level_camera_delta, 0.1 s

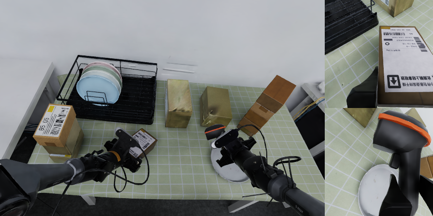R 313 618 327, 7 72 69, 76 -49 43, 40. L -45 683 310, 37 75 55, 80 5 -60, 80. Camera 765, 8 79 61, 99 -11 0

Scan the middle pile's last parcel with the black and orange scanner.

R522530493482509515460 L462500509510479492460
